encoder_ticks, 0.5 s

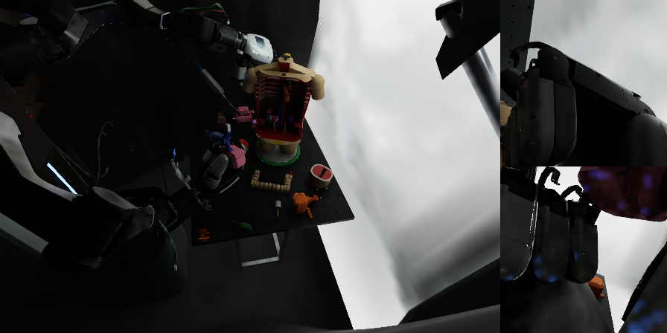R joints -62 -75 55 -160 -79 -79, 396 -165 211, 62 -55 56, -76 -61 24, 41, tips 50 112 75, 54 47 80, 28 80 14, 41 79 -2, 54 79 -14. L joints -1 -63 65 63 50 5, 533 166 177, 6 -38 -92, 100 6 4, 46, tips 38 -111 75, 38 -38 78, 23 -73 15, 37 -72 0, 52 -72 -12. Camera 352 -564 630, 14 64 -76, 97 -23 -2
1342,1199,2669,224,1148,1145,41,50,112,75,54,47,80,28,80,14,41,79,-2,54,79,-14,2038,1326,2783,2764,2613,2108,46,38,-111,75,38,-38,78,23,-73,15,37,-72,0,52,-72,-12

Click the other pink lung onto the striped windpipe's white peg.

1342,1199,2669,224,1148,1145,25,50,112,75,54,47,80,28,80,14,41,79,-2,54,79,-14,2136,1307,2786,2830,2624,1977,52,38,-110,75,38,-39,78,23,-73,15,37,-72,0,53,-72,-12
